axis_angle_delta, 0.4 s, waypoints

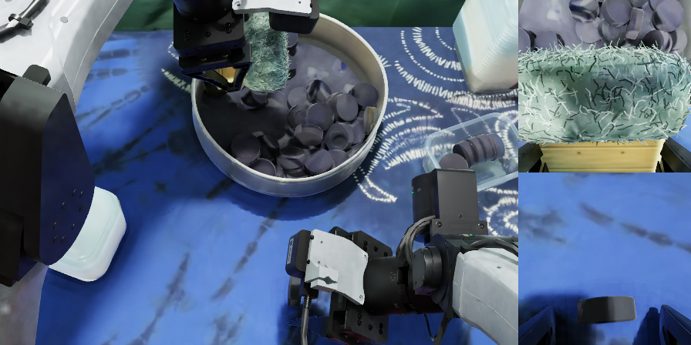R 170 -92 17, 13 69 -71, 99 -17 1, 68. L 390 -11 153, -1 -26 -97, -100 -2 2, 68. Camera 1 0 715, 41 -6 -91, -3 -100 5

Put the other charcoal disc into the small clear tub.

right position: -0.1 0.0 -0.3; rotation: 0.54 0.74 -0.40 0.5; gripper: 0.2
left position: 0.0 0.0 0.1; rotation: 0.43 0.80 0.43 0.5; gripper: 2.8
